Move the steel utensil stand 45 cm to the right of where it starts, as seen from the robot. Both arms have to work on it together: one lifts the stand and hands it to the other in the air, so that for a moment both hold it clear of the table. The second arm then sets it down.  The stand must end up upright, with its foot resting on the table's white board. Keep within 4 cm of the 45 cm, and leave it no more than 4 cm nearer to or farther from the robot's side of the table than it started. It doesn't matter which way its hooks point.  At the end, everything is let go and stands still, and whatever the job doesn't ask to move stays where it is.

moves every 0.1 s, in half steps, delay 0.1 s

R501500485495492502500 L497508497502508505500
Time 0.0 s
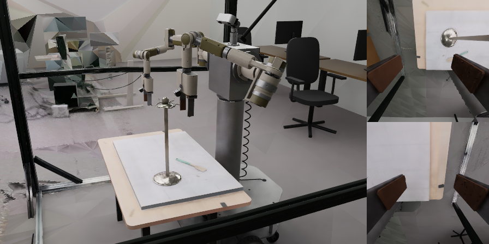C520 R442661781498600500465499594084 L505616596500600499465501594084

R507504469489484502500 L495516496505516510500
R511506448481474506500 L491528497509526516500
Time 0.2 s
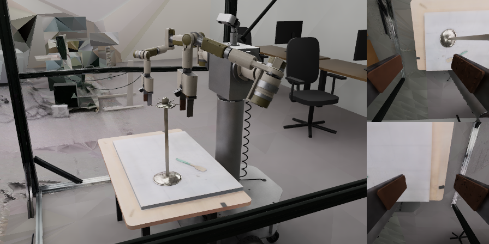C520 R442661779497600498461501592084 L504617596496600500469499595084

R512508432473464509500 L484540498512536524500
R513508424471458510500 L480544503516540527500
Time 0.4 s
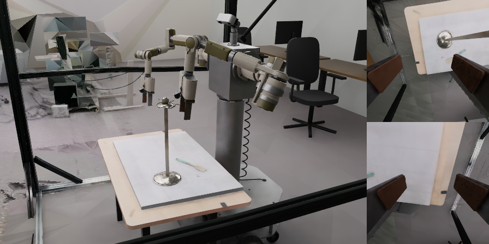C520 R442661770493599485447509584084 L501621596486599507486491599084

R515508420469456510500 L478546507517542528500
R515508418469456510500 L480546514515542529500
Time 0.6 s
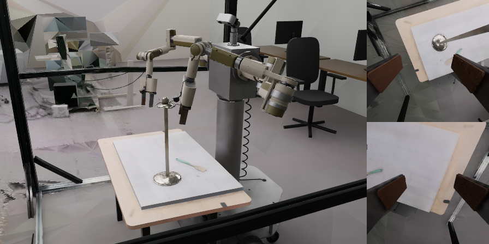C520 R443661764492597475435514575084 L499625597478597514500485599084

R515508418469456510500 L480544518515542529500
R518508417469456510500 L479544522517542528500
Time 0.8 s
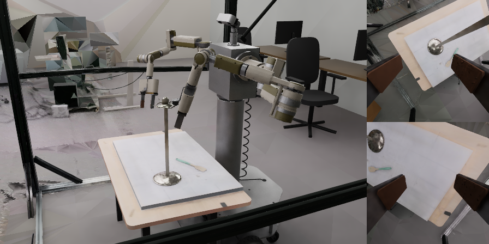C520 R444662754493592462422518560084 L496629599470592524520481596084

R516510416469458510500 L478544524517542528500
R518510417469456510500 L482542525516544527500
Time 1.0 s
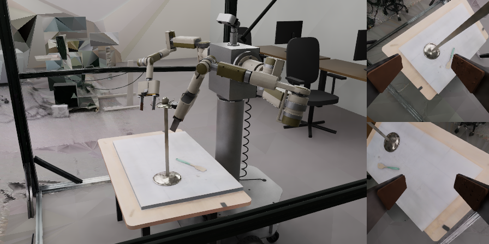C520 R445662743497585448410520539084 L492634603463585539543479588084

R518510417467456509500 L483542528516544527500
R517510419467456507500 L482542532517544528500
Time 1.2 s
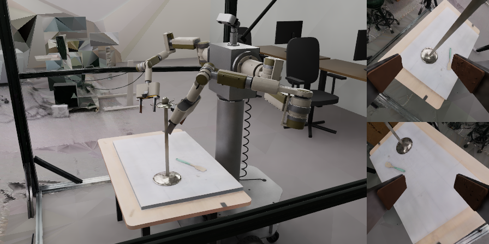C520 R446662736501580440405520524084 L491637605462579547557480580084

R518510417469456508500 L483542534517544528500
R519510415469458510500 L484540537517544528500
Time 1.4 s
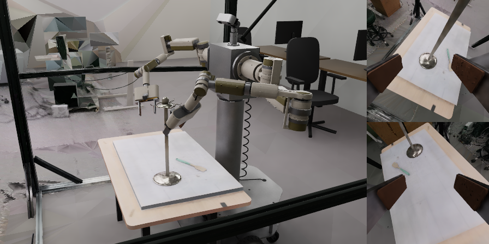C520 R448663728510572432402517504084 L488641608462571559572483567084

R521510416467456509500 L485538539518544526500
R521510420469458508500 L487536540516540525500
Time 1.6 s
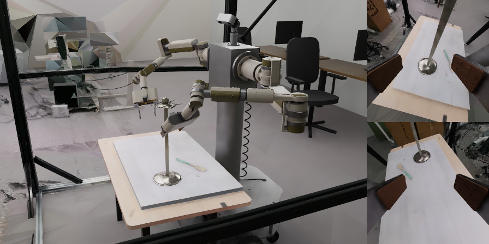C520 R449663719519564426402511485084 L486645612465563569584489553084

R520512422472462507500 L490534539514538525500
R517510442479472505500 L495524530511530517500
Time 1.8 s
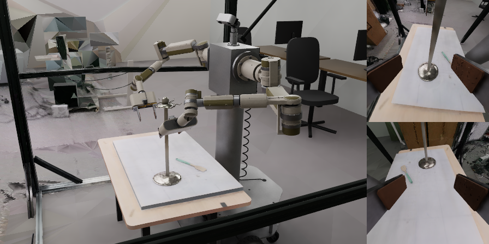C520 R451665709531555422407503464084 L484649616472554579594498535084

R515508461487482501500 L496516522509520510500
R512504479494492500500 L498508512505510504500
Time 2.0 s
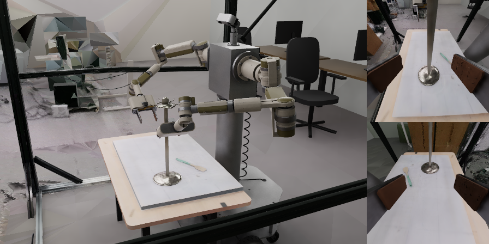C520 R452665706535552422409500459084 L484651618475551582596500529084

R505502491 L500504506
L502502505
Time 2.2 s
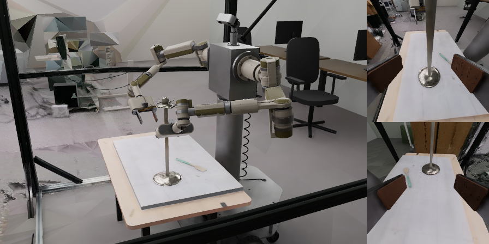C520 R453665704537551422410499457084 L484651618476550583596501527084

L503502503
L503502503
hold
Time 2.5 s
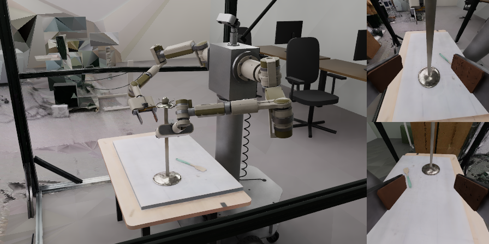C520 R453665704537551422410499457084 L484651619476550583596501527084

hold
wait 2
L498504516500500500465
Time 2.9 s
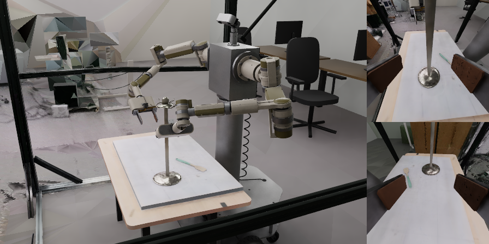C520 R453666704537551422410499457084 L484652619476550584596501527084

L495508532500500500465
L492510555500500500487
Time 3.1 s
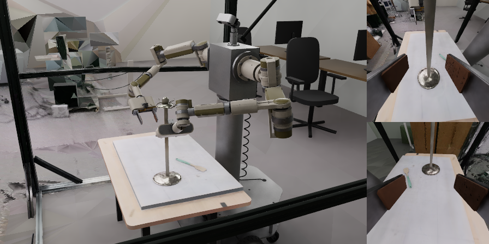C520 R453666704537551422410499457084 L483652621476550584596500527058

L488512572
L489510571
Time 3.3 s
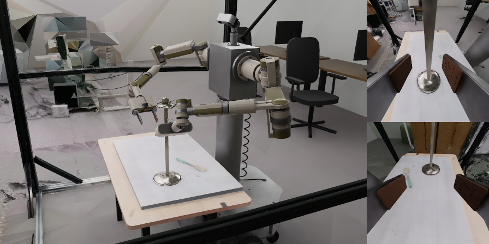C520 R453666704537551422410499457084 L482653628476550583596500528051

L490508560
L492504546
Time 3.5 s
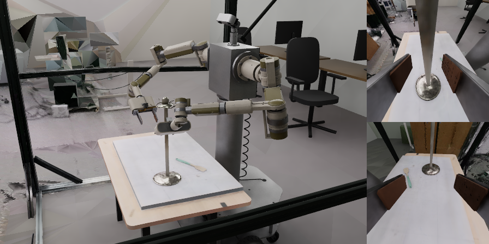C520 R453666704537551422410500457084 L481654635476550583596500528050

L494502534
L496500516499502502460
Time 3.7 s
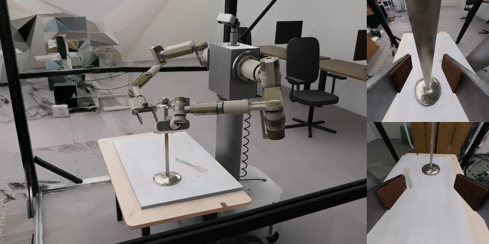C520 R453666704537551422410500457084 L480655639476550583596500527050

L500500504500502500460
L500500500500500500472
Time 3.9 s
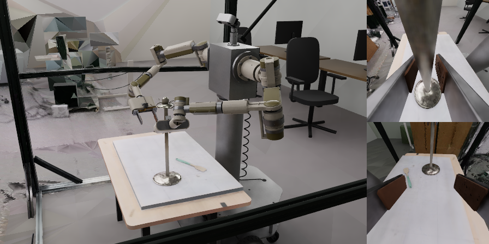C520 R453666704537551422410500457084 L480655641477550584596500527023

L500500500499500502482
L500500500499500502483
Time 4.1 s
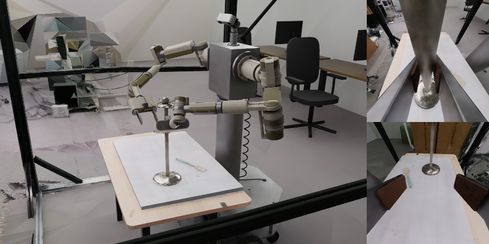C520 R453666704537551422410500457084 L480655641477550584596499527018

L500500500499502502483
hold
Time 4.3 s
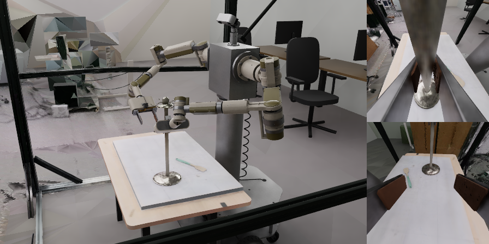C520 R453666704537551422410500457084 L480655641476550584596499527018

hold
hold
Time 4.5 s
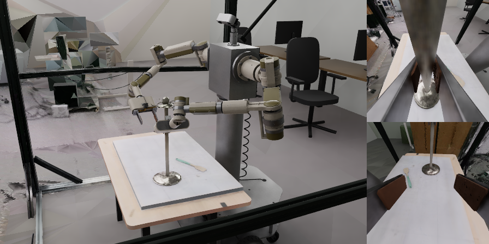C520 R453666704537551422410500457084 L480655641477549584596500527018

hold
L499484502
L499470502
L491454518
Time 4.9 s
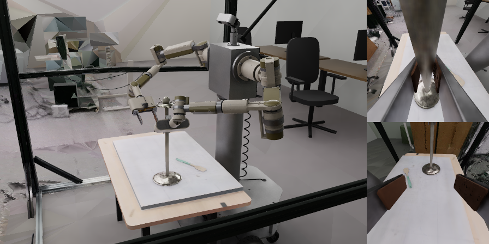C520 R453666704537551422410500457084 L480653641477550584597501526018

L484438537
L474446569
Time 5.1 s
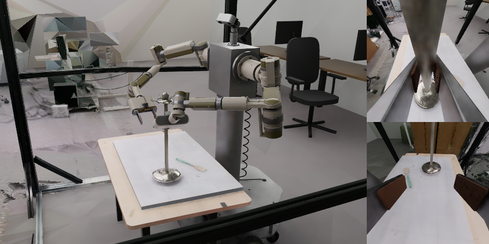C520 R453666704537551422410500457084 L479648643477550583596501526018

L463462595
L462478609
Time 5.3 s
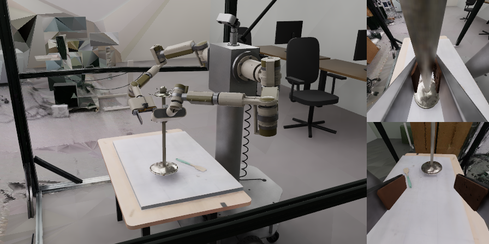C520 R453666704537551422410500457084 L475643651476550583596501527018

L460488613
L460494613
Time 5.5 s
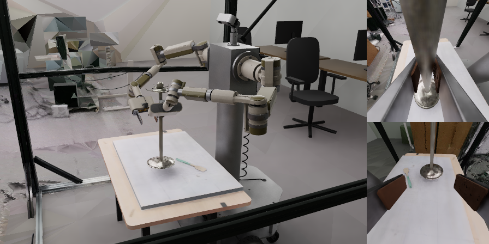C520 R453666704537551422410500457084 L469641666477550583596501526018

L461496611
L468498597
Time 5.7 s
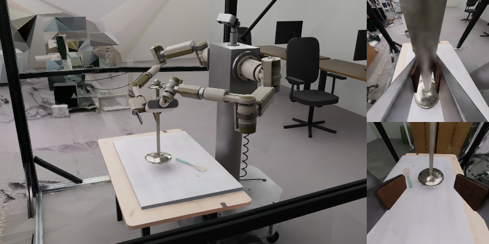C520 R453666704537551422410500457084 L466640675477550583596501526018

L473502584
L480502561
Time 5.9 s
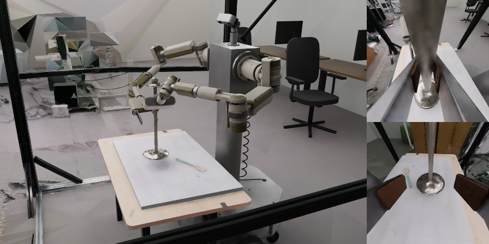C520 R453666704537551422410500457084 L462640685477550583597501526018

L488500543
L494500521
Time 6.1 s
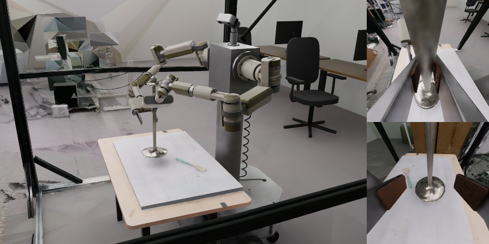C520 R453666704537551422410500457084 L460640691477550584597501526018

L499500504
hold
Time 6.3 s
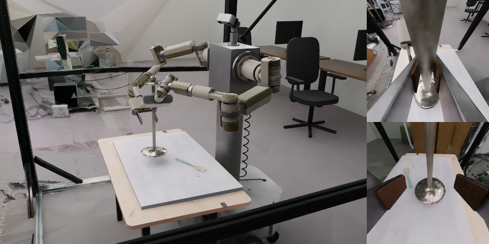C520 R453666704537551422410500457084 L460640692477550584597501526018

hold
hold
R505504487500500500465
